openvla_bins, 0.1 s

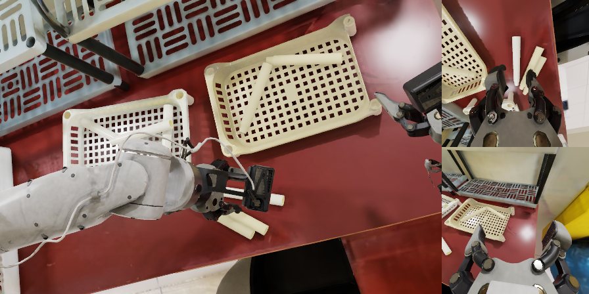R 269 -110 623, -33 -78 54, 82 -52 -25, 120. L 29 84 821, 58 16 80, -15 98 -9, 40. Camera 857, -35 -14 -93

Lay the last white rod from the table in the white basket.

128 128 128 128 128 128 255 128 129 129 128 128 128 85
